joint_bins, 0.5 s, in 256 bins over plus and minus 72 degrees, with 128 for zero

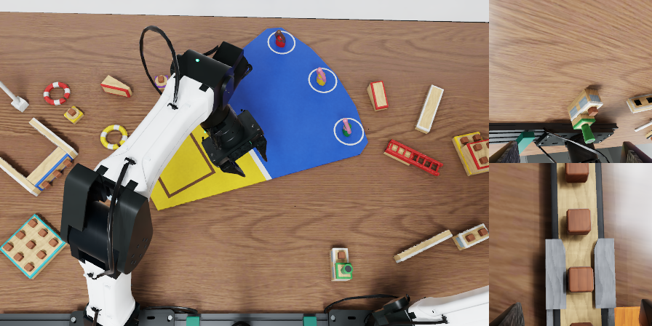R joints -65 118 81 -60 29 98, 68 -604 50, -47 -12 -87, -29 96 3, 57. L joints -27 114 102 -80 33 -54, 291 5 165, -28 -47 -83, 52 -81 28, 48. Camera 15 40 893, 36 -3 -93, 0 -100 3

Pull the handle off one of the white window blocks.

149 144 168 105 108 87 148 128 128 128 128 128 128 121
